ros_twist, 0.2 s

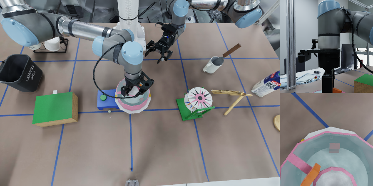R 524 10 147, 0 0 -100, 70 -72 0, 87. L 393 116 250, 77 -63 0, -63 -77 0, 76. Camera 852 -1 823, -41 6 -91, 6 100 4

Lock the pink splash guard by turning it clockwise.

right_twist: {linear: {x: 0.009, y: 0.002, z: 0.001}, angular: {x: 0.00, y: 0.01, z: -0.17}}
right_gripper: {position: 0.087}
left_twist: {linear: {x: 0.000, y: 0.000, z: 0.000}, angular: {x: 0.00, y: 0.00, z: 0.00}}
left_gripper: {position: 0.076}
